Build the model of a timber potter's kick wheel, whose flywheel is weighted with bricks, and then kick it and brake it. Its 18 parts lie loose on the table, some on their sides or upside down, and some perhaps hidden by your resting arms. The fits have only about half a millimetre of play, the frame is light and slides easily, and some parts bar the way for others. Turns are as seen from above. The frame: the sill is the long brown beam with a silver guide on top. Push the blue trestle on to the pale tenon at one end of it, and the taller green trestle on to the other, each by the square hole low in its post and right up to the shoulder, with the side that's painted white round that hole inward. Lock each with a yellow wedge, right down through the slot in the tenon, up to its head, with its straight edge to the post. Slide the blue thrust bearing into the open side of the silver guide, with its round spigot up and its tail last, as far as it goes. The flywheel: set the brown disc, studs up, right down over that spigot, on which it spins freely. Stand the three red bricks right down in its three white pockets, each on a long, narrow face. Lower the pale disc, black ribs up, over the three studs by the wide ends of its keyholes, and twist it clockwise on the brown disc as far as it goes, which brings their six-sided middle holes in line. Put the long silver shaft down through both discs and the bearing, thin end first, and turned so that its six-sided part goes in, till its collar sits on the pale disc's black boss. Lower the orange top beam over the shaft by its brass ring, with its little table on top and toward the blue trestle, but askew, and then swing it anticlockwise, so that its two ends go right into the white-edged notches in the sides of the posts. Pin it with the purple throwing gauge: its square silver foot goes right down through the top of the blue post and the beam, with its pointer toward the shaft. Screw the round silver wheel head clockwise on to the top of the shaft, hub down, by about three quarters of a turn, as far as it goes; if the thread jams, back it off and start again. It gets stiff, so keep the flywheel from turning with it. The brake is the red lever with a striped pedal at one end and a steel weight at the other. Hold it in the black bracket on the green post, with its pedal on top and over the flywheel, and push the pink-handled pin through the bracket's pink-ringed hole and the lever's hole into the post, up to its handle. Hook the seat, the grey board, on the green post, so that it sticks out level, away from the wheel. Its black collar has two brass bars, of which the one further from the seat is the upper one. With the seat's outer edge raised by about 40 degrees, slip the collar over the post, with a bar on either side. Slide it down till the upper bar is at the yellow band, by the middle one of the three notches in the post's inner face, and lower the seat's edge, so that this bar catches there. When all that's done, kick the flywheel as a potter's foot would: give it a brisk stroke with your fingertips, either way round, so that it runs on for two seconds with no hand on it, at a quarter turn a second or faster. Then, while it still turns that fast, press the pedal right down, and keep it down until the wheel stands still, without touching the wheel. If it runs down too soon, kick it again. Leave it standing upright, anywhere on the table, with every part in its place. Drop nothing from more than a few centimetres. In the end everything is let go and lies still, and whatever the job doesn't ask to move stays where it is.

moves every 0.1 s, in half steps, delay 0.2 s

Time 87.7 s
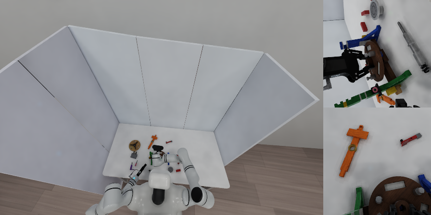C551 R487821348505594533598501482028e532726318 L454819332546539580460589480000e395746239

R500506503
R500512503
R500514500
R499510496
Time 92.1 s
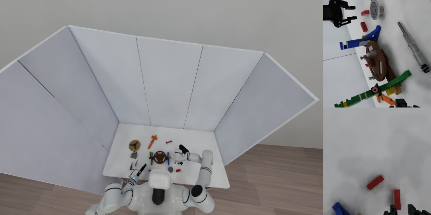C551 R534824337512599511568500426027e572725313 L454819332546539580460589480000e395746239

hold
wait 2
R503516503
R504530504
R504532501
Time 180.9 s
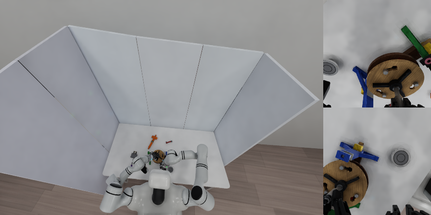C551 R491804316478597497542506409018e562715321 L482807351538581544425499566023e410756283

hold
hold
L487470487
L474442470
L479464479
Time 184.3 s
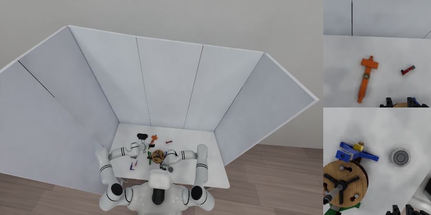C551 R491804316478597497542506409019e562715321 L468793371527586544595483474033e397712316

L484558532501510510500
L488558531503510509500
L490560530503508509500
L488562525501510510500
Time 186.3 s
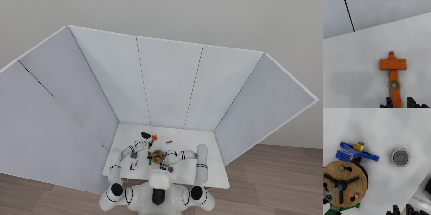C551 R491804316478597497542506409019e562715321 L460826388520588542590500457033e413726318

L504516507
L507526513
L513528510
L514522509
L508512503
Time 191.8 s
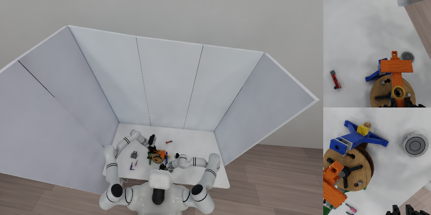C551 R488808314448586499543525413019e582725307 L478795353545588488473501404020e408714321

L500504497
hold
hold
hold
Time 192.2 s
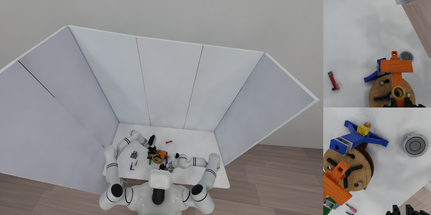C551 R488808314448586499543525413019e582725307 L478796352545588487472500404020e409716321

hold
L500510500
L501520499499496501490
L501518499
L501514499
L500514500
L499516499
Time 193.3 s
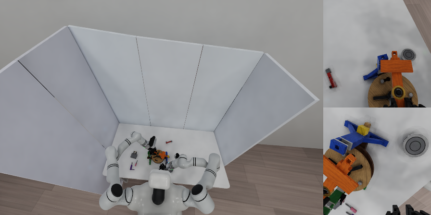C551 R488808314448586499543525413019e582725307 L478802352545588487474500404020e410718320

L500506500
hold
hold
hold
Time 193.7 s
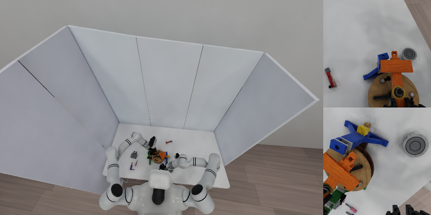C551 R488808314448586499543525413019e582725307 L478803352545588487474500404020e410719320

L500508500
L500514500
L499514499
L499514499
L500514500
L501510499
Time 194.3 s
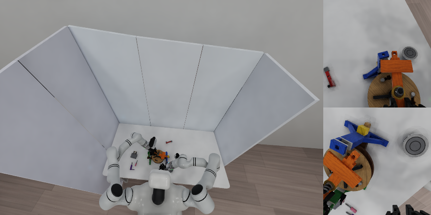C551 R488808314448586499543525413019e582725307 L478806352545588487474500404020e411721320

L501504499
hold
hold
hold
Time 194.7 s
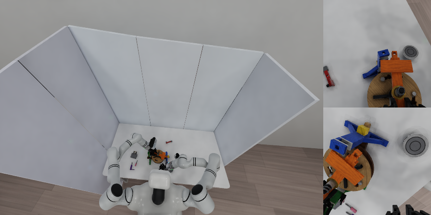C551 R488808314448586499543525413019e582725307 L478807352545588487474500403020e410721319

L500500500500492500490
L501500499500486500490
L499498499501488501490
L497498500503490500490
L497500500501492499490
L497502500500494500490
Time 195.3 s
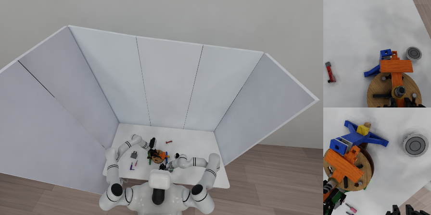C551 R488808314448586499543525413019e582725307 L479807351546589492483500402020e408722318

L497500500500494500490
L499498499500492500490
L496500499500492500490
L497502497500494500490
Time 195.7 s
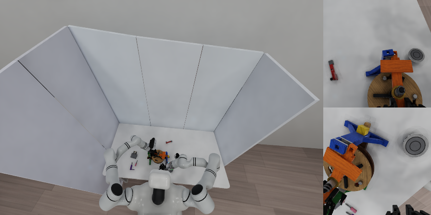C551 R488808314448586499543525413019e582725307 L479807352547588495488500401020e406722317

L497502500499492501490
L497500497499492501490
L497500497
hold
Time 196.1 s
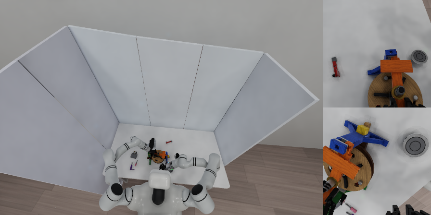C551 R488808314448586499543525413019e582725307 L479807351547588496493500400020e404722316

hold
hold
L497500500500494500490
L499500499500490500490
L499500499500490500490
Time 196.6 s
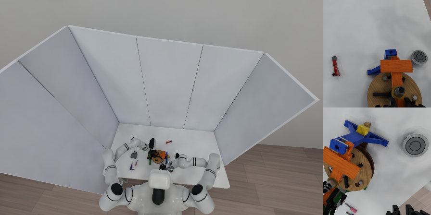C551 R488808314448586499543525413019e582725307 L479807351547588497495499400020e403722316

L499500499500490500490
L499500499501490499490
L499500499501492499490
L499502499500492500490
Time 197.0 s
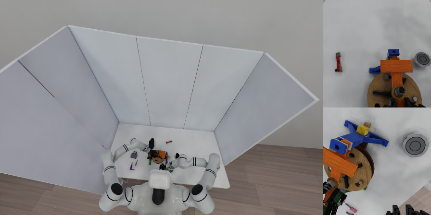C551 R488808314448586499543525413019e582725307 L479807351547588501502500400020e401723315

L500502497499490501490
L499500499500494500490
hold
hold
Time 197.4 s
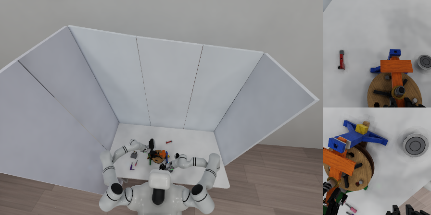C551 R488808314448586499543525413019e582725307 L479807350547588504509500400020e400723314

hold
hold
R507496502507488496540
R514494503516474490540 L497502500
R518494504519468488531 L497502500499500501514
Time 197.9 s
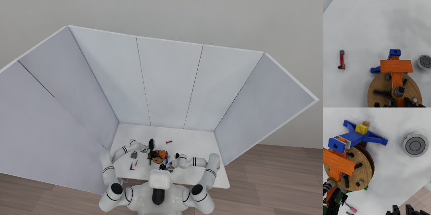C551 R488808315449586499546526415031e581724308 L479807350547588504509500400020e399723314

R520494506517466486512 L497500500499500501509
R521496507517466486500 L486476497500500500507
R521498507516466487500 L477448500
R521500505513470487500 L476438487503492497500
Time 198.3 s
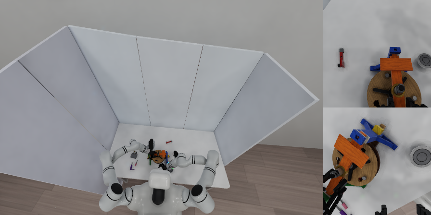C551 R492807316457590499567531433061e579718312 L477806350547588504508500400028e397721313

R520500506511474489500 L483440471506486497500
R517500506509478492500 L486450469506488497500
R518502507509478492500 L472454474507486496500
R520504509510476490500 L461454471507482493500
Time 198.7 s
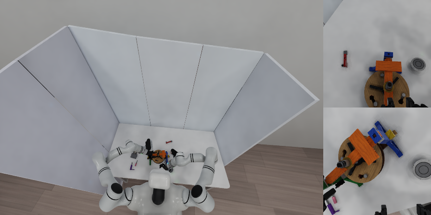C551 R495806316464593499581531450061e576714315 L474794345548587509516502401028e388716308

R517504506509478492500 L459460473506484494500
R517504506507478493500 L451470475506482494500
R520506506507476490500 L442474475507478493500
R518506507507478490500 L444480477504480493500
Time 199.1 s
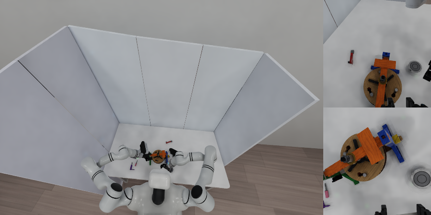C551 R498807317468595499589529465061e575711316 L467786339551584518526505404028e379711299

R517506506507476490500 L442486478504478493500
R518508504507474490500 L435492477506474492500
R514506503506478492500e491504503 L442498478504478493500
R515508504506476492500e491506503 L441504479504476493500
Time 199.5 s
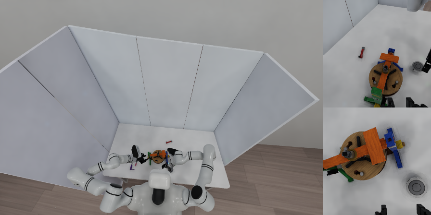C551 R503809319476597500596524486061e572709318 L454782334552580531544507410028e369707279

R517512506504470490500 L437508481506472492500
R514510503503480492500 L449510482503478494500
R511508503504478493500 L452516485504476493500
R517514503504468490500 L445520484507470490500
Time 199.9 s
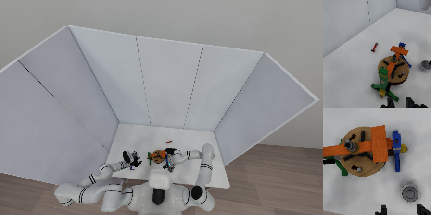C551 R506810320481598499598519502061e570709319 L444783330550576541557507418028e366704260

R511510503503480492500 L459520484503478494500
R510510502503478492500 L461524488503478494500
R514516503503468489500e484518504 L452532491509470492500
R508512503502480493500e492522500 L463528488503478494500e525518442
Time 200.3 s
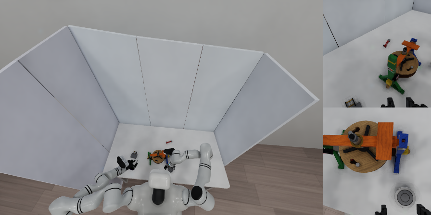C551 R509812321487599499597513520061e568709320 L435786328546572552570507429028e369704245

R506514497502480493500 L470530490504478493500
R511518500502468490500 L461540491510470490500
R507512502502478493500 L469536488504478493500
R504522501502484493500 L475534497506478494500
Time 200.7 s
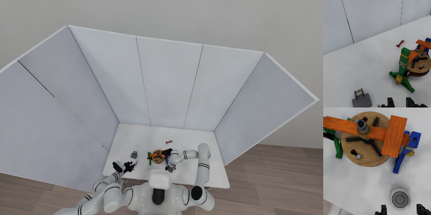C551 R512816321495600499591505542061e564712321 L426794324537567564583507445028e375709232

R506536500500476492500e480540497 L469546497510472493500
R503528497500482494500e489540494 L476542490504478493500e523530481
R502514493 L480540497507480493500
R500504497 L476554498511474492500
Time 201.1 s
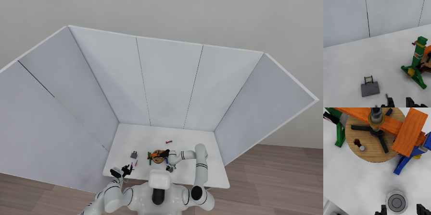C551 R513821322499600500585501553061e561715321 L420803322529563572591505458028e381716225

L483548494509480494500
L489544503509480494500e535552491
Re503516494 L489552503509478494500e544560494
Re504516493 L494554497509482494500
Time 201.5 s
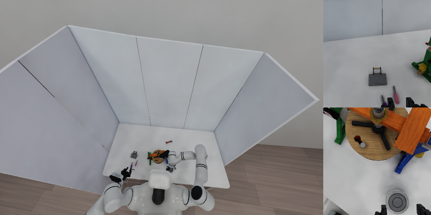C551 R513821321499600500585501553061e562717320 L416812322520557580596504473028e386723224

L496530501507488496500
L498522507506492497500
L498526510506492497500
L501526510503494497500
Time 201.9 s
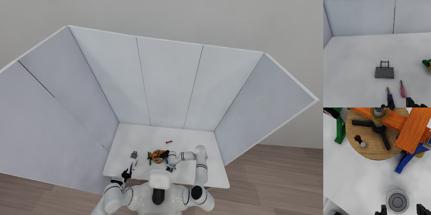C551 R513821321499600500585501553061e562719320 L414820321514554583598502482028e391731224

L503518511503494497500
L500516508503494497500e520520503
L500516506
L500512506503496500500
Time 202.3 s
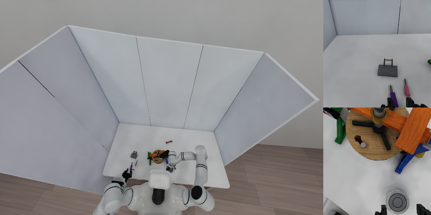C551 R513821321499600500585501553061e562719320 L414825322511552585599501487028e394736226

L500512506
Re501512496 L501512507501496499500
Re501512496 L500508506
L501504504
